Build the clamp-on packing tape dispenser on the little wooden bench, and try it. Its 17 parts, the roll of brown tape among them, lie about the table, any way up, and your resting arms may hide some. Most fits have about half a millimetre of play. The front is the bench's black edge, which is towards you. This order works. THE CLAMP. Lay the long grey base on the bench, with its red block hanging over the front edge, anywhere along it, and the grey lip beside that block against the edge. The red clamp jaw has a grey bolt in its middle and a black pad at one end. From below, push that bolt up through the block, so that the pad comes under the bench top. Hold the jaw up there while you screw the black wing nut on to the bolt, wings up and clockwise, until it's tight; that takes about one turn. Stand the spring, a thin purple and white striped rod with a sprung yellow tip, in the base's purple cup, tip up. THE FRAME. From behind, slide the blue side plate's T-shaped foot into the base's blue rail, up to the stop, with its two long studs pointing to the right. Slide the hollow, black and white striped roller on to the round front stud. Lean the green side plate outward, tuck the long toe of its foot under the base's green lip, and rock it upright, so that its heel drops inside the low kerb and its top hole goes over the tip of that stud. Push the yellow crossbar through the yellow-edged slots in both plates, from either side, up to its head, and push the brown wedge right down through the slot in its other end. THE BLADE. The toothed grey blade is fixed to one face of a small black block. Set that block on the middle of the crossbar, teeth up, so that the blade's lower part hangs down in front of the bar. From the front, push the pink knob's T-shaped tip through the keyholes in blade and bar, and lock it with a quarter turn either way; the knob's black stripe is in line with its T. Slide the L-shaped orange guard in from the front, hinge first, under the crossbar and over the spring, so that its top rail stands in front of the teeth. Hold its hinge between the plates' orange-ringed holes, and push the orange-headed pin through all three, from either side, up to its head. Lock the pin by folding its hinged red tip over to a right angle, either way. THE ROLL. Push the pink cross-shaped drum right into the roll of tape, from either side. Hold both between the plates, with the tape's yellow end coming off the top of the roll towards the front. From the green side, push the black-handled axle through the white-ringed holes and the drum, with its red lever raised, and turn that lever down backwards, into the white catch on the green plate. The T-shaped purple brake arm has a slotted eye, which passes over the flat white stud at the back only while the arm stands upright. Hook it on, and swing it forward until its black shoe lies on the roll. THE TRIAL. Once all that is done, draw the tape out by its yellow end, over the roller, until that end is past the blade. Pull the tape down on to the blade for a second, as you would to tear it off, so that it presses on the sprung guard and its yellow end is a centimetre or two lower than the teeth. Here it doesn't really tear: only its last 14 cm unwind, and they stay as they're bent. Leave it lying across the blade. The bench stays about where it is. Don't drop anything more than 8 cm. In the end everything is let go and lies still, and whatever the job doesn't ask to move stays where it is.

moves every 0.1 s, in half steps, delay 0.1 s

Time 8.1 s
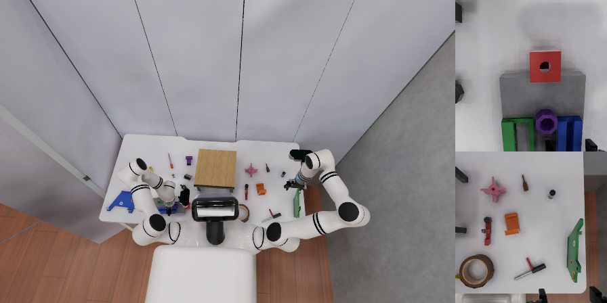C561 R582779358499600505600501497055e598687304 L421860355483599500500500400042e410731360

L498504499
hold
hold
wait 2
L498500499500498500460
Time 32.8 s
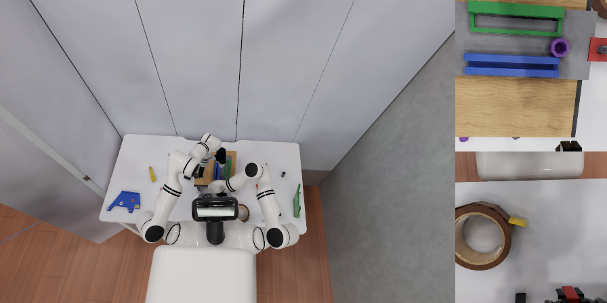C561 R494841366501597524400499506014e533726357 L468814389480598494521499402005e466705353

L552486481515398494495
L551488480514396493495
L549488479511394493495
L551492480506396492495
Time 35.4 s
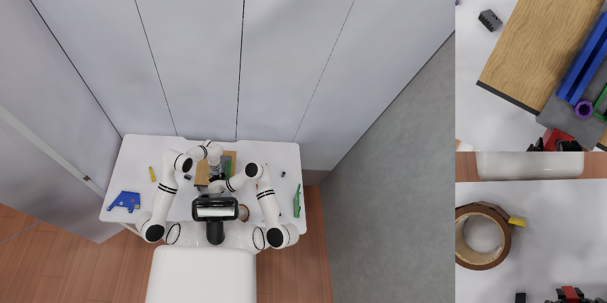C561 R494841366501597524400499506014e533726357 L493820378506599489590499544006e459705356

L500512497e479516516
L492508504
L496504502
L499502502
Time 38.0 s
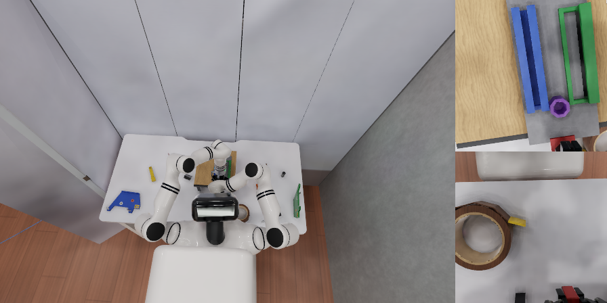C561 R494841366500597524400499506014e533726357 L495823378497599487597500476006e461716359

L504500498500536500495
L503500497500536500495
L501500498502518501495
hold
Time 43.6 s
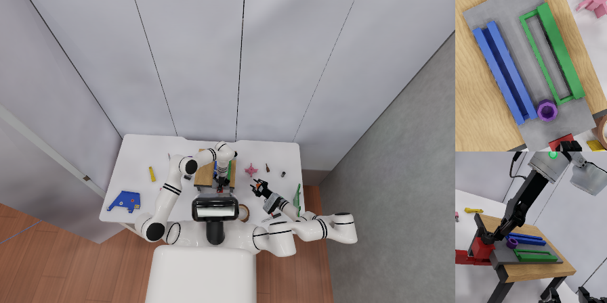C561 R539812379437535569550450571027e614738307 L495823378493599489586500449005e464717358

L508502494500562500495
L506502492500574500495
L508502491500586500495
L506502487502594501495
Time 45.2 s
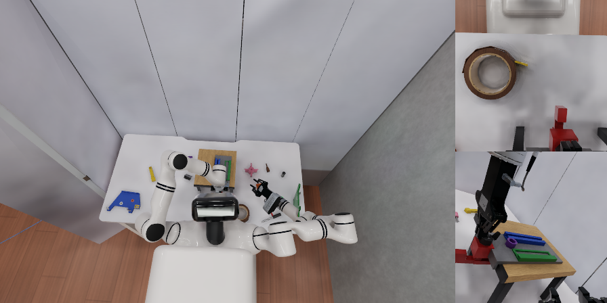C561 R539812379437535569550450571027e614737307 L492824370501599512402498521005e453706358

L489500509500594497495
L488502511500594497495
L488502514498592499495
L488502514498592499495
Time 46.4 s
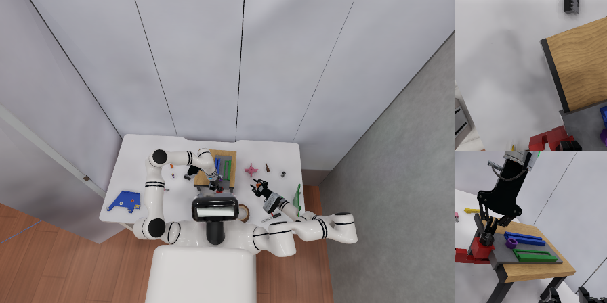C561 R539812379437535569550450571027e614737307 L490824376511599495538500592006e435717365

hold
hold
L502502504500514500495
L503502505500528500495
L502502504500530500495
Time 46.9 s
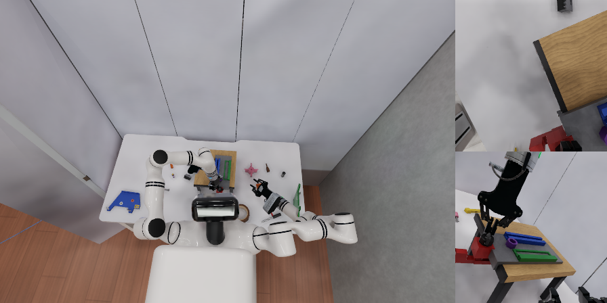C561 R539812379437535569550450571027e614737307 L490824376511599494548500588005e436719365

L502500504500530500495
L502500504500530500495
L502502504499530502495
L505502504499530502495
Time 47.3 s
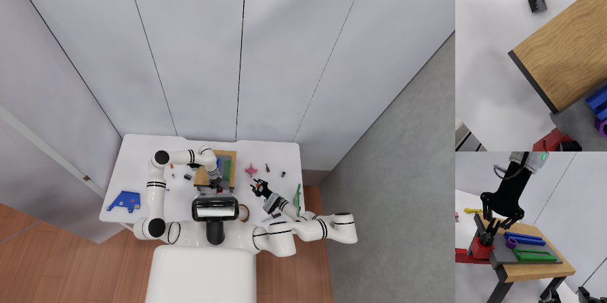C561 R539812379437535569550450571027e614737307 L491825377509599491570500571005e438721365

L505502504500530500495
L503500503500532500495
L503500503500532500495
L503502503500532500495
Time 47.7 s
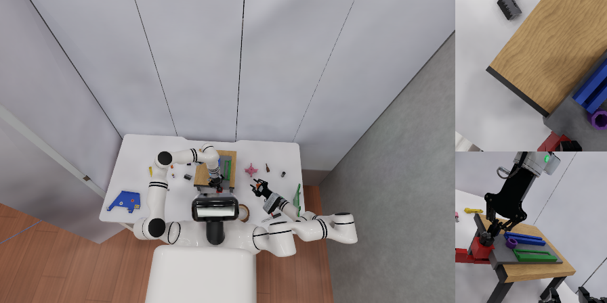C561 R539812379437535569550450571027e614737307 L491825377507599489584500555006e440723365

L503500503500532500495
L504500501502530501495
L504500501500530503495
L500500500500500500495
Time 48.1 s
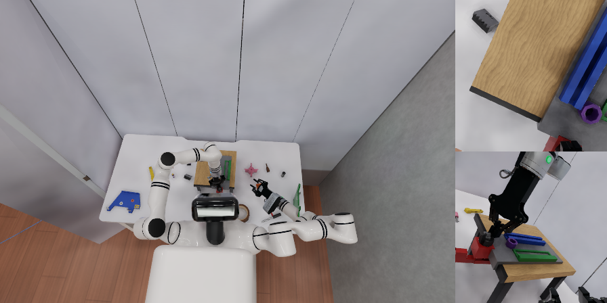C561 R539812379437535569550450571027e614737307 L492825378504599488594500534006e443725365

L500500500500500500495
L502500501500510500495
hold
hold
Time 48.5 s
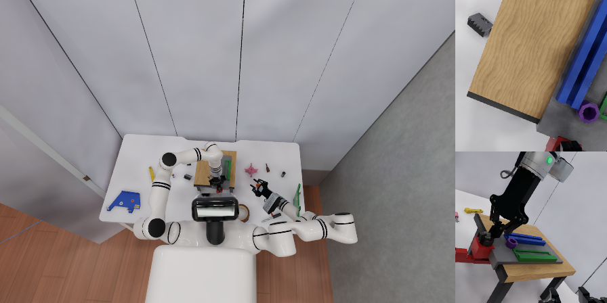C561 R539812379437535569550450571027e614737307 L492825378504599488594500534005e444725365

hold
hold
L500500500500510500495
L502498501500518500495
L502498501500520500495
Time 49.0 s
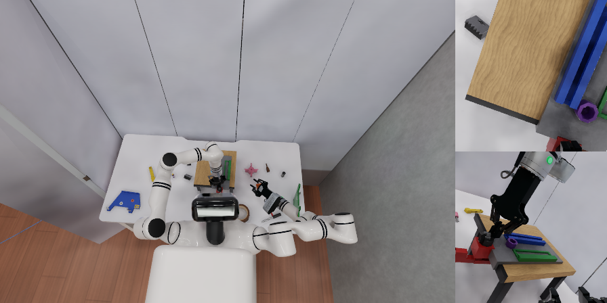C561 R539812379437535569550450571027e614737307 L492825378503599488596500528005e445725365

L503500500500522500495
L503500500500512500495
hold
hold
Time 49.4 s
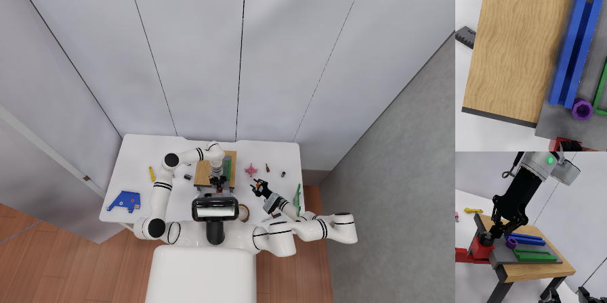C561 R539812379437535569550450571027e614737307 L492825378502599487598501519006e446726365

hold
L502500501500500500515
L502500501500500500515
L503500500500500500511
hold
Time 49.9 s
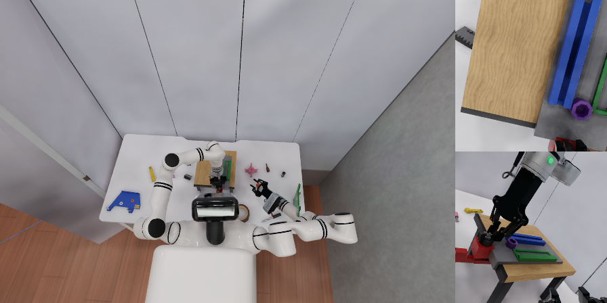C561 R539812379437535569550450571027e614737307 L493825378502599487598501519019e446726365

hold
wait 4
L499478502
L498458506
L495434512501490498500
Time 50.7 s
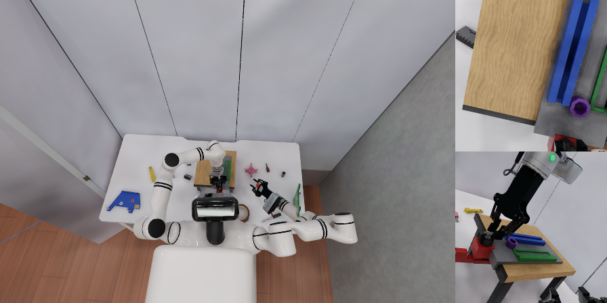C561 R539812379437535569550450571027e614737307 L493821378502599487598501518019e445723365

L494420510501480496500
L474450509502446491500
L454486508503414487500
L429514516503408484500
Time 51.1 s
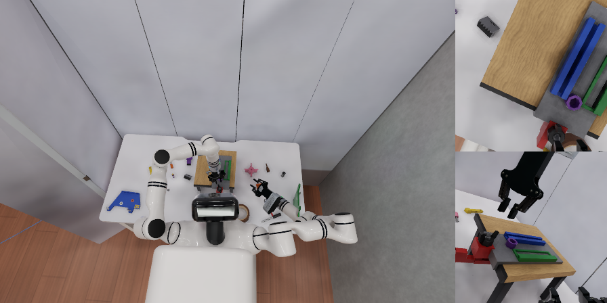C561 R539812379437535569550450571027e614737307 L489811379512599490583495555019e433716363

L420522527504410483500
L411528532504410483500
L408530535504412483500
L402528536504414483500e420472452
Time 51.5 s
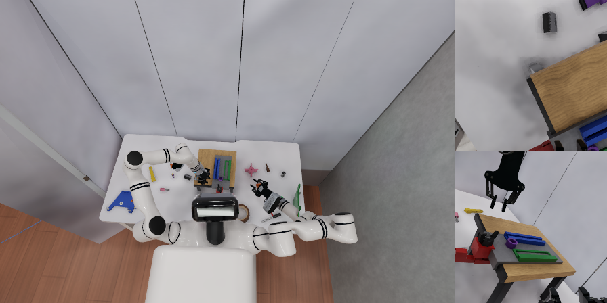C561 R539812379437535569550450571027e614737307 L470818385527596508520486597019e409711356

L401526537504416483500e438470453
L401522540505418481500
L400524539505420481500
L396526533505424481500
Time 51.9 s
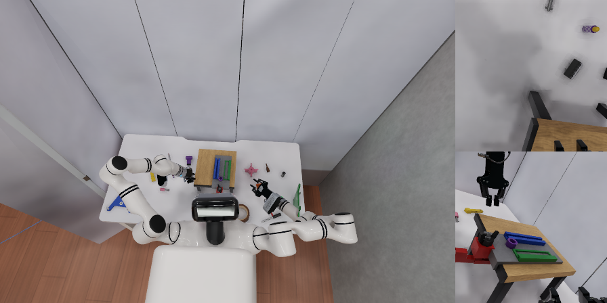C561 R539812379437535569550450571027e614737307 L451824392528592526463486592019e398710349

L401524531505430481500
L391536524501428483500
L377548517497426485500
L382556510496430486500
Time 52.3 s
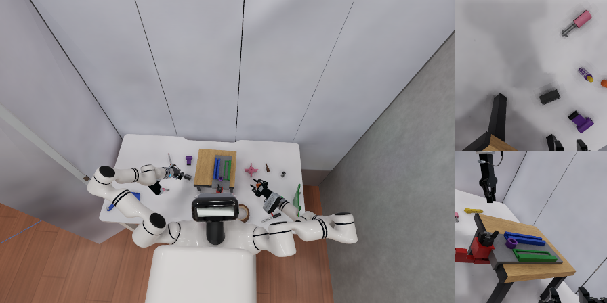C561 R539812379437535569550450571027e614737307 L432828401523587543419492558019e387717341

L401558506496436486500
L441564508496460492500
L471568512495480496500
L500552516498492496500
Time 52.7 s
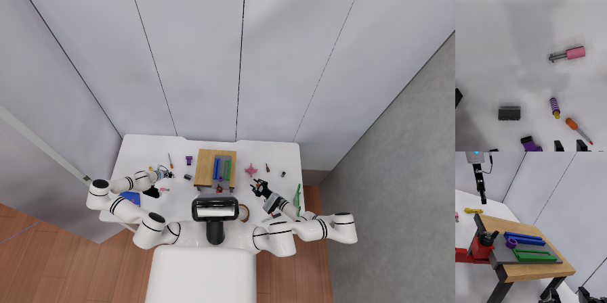C561 R539812379437535569550450571027e614737307 L418839405514587548404499529019e381730335

L510540513
L509522505
L506508500
hold
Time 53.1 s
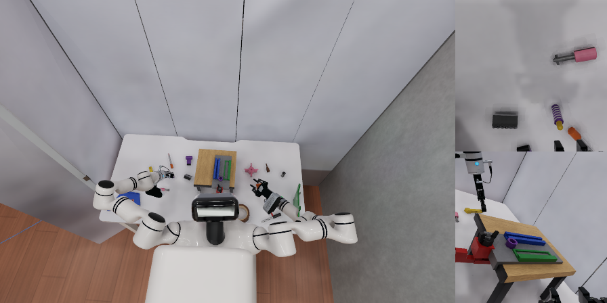C561 R539812379437535569550450571027e614737307 L419844407514587548404500528019e383736337

hold
hold
L500518503500502500514
L503538505500500500514
L508554506500500500508
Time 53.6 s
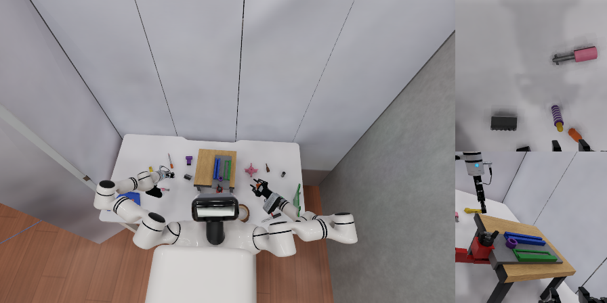C561 R539812379437535569550450571027e614737307 L419848408514586549404499529032e384739338

L509564505
L508552506
L511538509
L509522511
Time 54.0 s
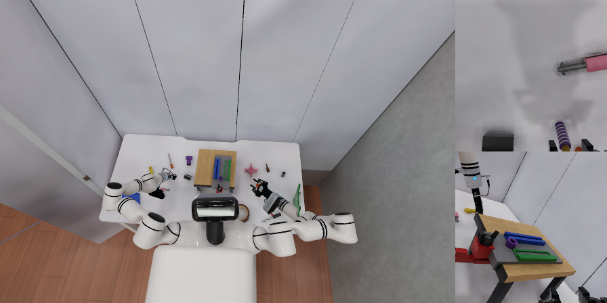C561 R539812379437535569550450571027e614737307 L419858410514586548404499529033e387747340

L509514508
L505508504
L502502501
L503500500
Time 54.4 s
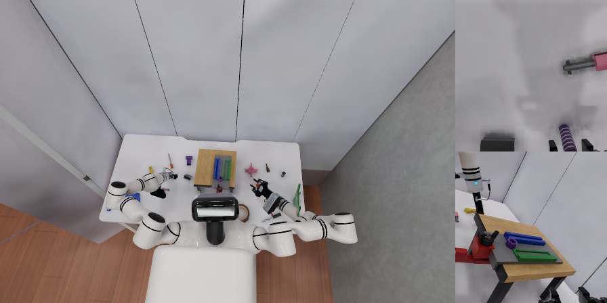C561 R539812379437535569550450571027e614737307 L420860411514586548404499529033e389748341

hold
hold
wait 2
L498502499500498500467
L498500499500498500467
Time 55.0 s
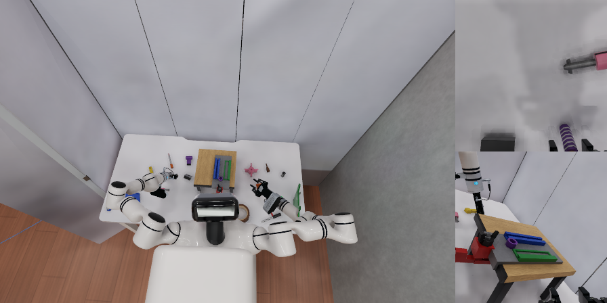C561 R539812379437535569550450571027e614737307 L420859412514586549404499529017e389748341

L501502496498500499480
L500502497498500499487
L498502499500500500487
L498502499500500500487
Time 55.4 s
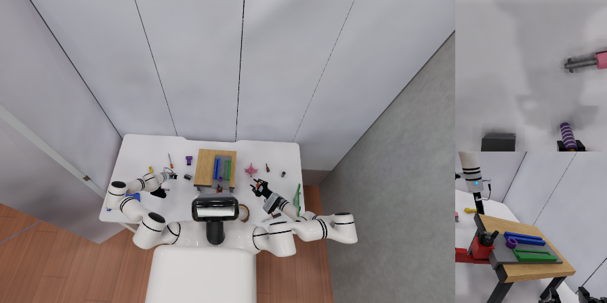C561 R539812379437535569550450571027e614737307 L421859411515586549404500529013e389748341

hold
hold
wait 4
L498478499
L498456499
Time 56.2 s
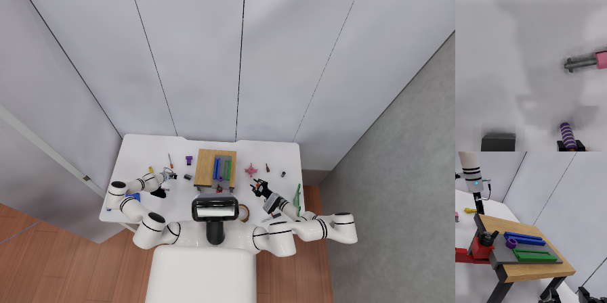C561 R539812379437535569550450571027e614737307 L421857410515587548404500529013e388744341

L506424502502502501490
L514406502502504501490
L546398492502512501490
L573398485503518503490
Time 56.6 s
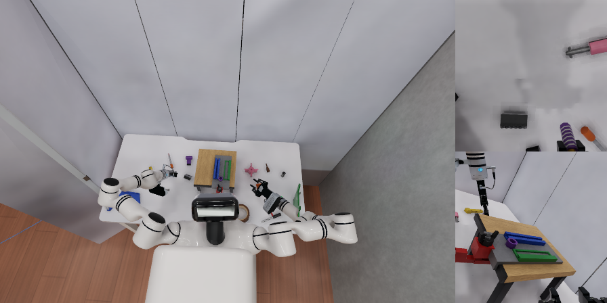C561 R539812379437535569550450571027e614737307 L429840408518587546406500535013e386734341

L596406479503522500490e503454505
L599416476503522500490
L605428471502522501490
L610430475502524501490
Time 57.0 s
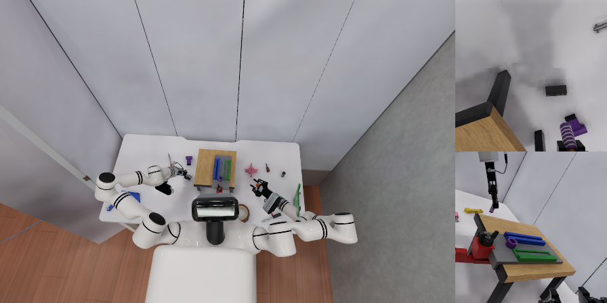C561 R539812379437535569550450571027e614737307 L447826402524587543412500548013e388726344

L620432478503524500490
L624436476503524500490
L630442473503526500490
L631446471501528498490
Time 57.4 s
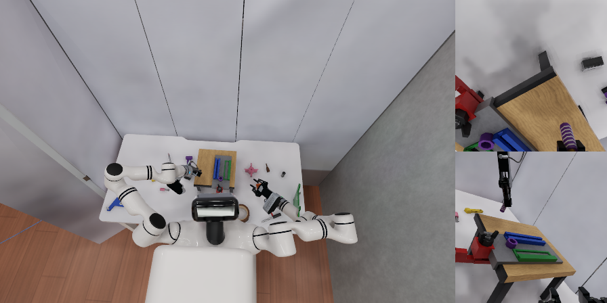C561 R539812379437535569550450571027e614737307 L471813397530587540421500561013e398722353

L624462473500528500490
L615476481501524498490
L584510487501518498490
L556540489500514500490
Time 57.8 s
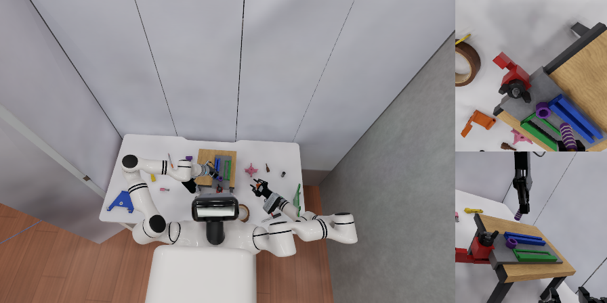C561 R539812379437535569550450571027e614737307 L493810392537586534433500574013e411722360

L525548495500508500490
L514538499
L502522501
L503506503
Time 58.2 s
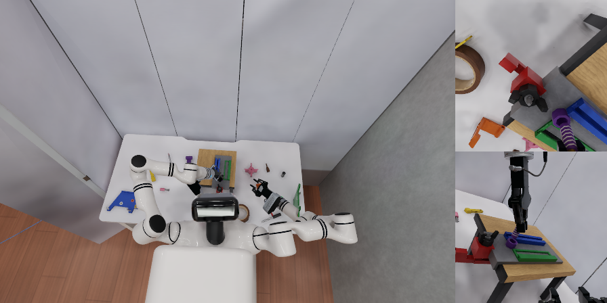C561 R539812379437535569550450571027e614737307 L496818391538587532436500577013e414727362

L502498504
L502498504
L502498504
L502498504
L502498504
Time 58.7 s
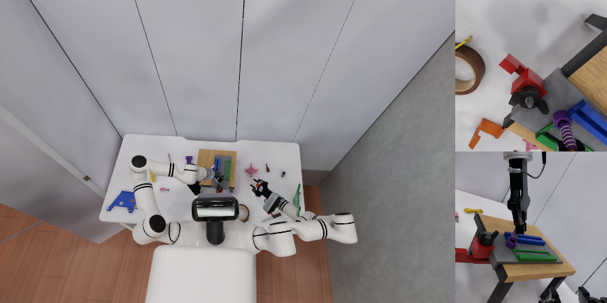C561 R539812379437535569550450571027e614737307 L496818391538587532436500577013e414728362

hold
hold
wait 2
L501500498499502504490
L504502498495502509490
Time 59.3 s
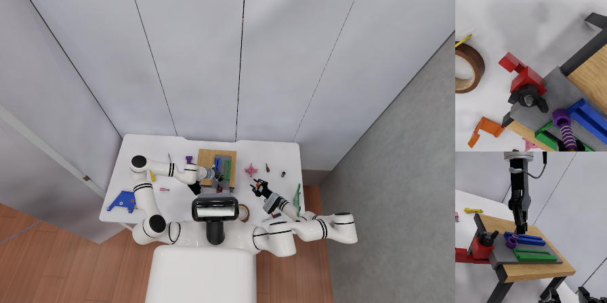C561 R539812379437535569550450571027e614737307 L496818391538587532436500577013e415728362

L503500500496502507490
hold
hold
hold
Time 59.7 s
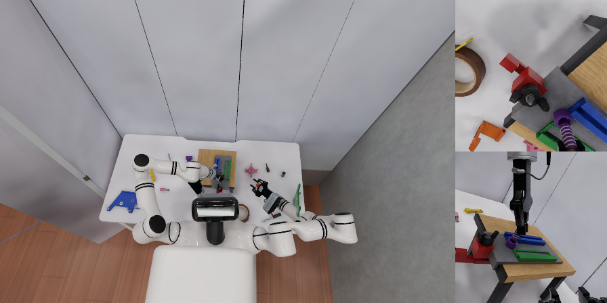C561 R539812379437535569550450571027e614737307 L497818391536588530436499577013e417726363

hold
hold
hold
L500506500
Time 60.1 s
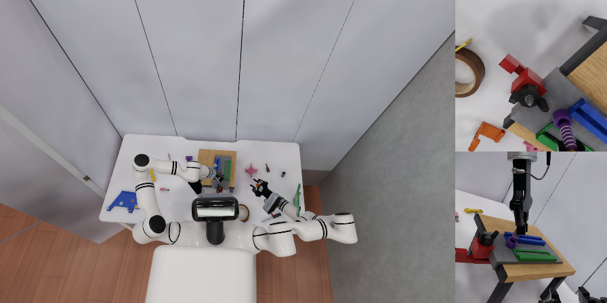C561 R539812379437535569550450571027e614737307 L496818391535589530437499577013e417727363

L503512500501502498490
L503512500
L500508497
L501504498
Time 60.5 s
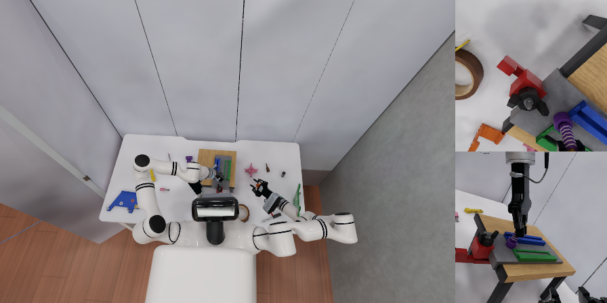C561 R539812379437535569550450571027e614737307 L496820391536588531437498578013e417728363

L501504498
L501504498
L500510500
L500514500
